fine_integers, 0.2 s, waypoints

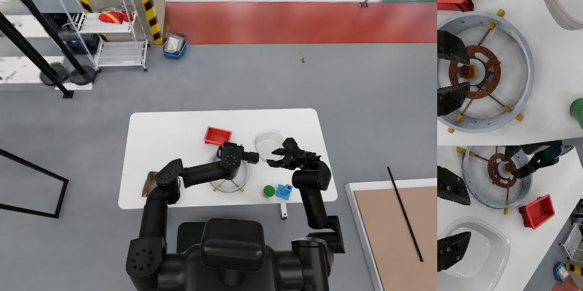R 473 -248 163, 41 49 -77, 76 -65 0, 45. L 445 -39 86, 0 0 -100, -99 17 0, 32. Camera 69 41 1227, 41 -2 -91, -2 -100 2
47277,-24804,16282,-24574,-11385,-8875,4507,44457,-3923,8615,-20202,24029,58,3201

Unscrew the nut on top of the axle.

47248,-24827,16279,-24573,-11389,-8877,4352,44527,-3910,8744,-16893,26465,55,3234
